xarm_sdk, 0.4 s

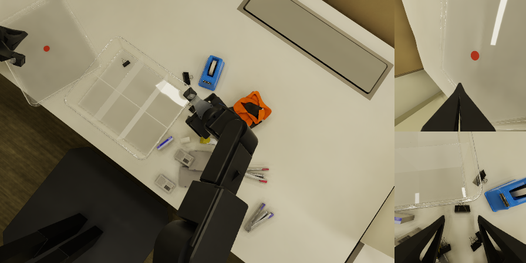R 562 -141 40, 10 54 -83, 99 -12 4, 63. L 431 411 53, 70 0 -71, -71 0 -70, 0. Camera 432 -232 832, 10 7 -99, 60 -80 0
right.set_servo_cartesian([561.7, -140.6, 40.4, 177.4, -33.4, 84.7])
right.set_gripper_position(532)
left.set_servo_cartesian([430.9, 411.5, 52.7, -135.4, 0.4, -90.0])
left.set_gripper_position(0)

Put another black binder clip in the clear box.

right.set_servo_cartesian([565.6, -133.5, 29.4, 177.4, -33.3, 84.2])
right.set_gripper_position(548)
left.set_servo_cartesian([430.9, 411.4, 52.7, -135.4, 0.3, -89.9])
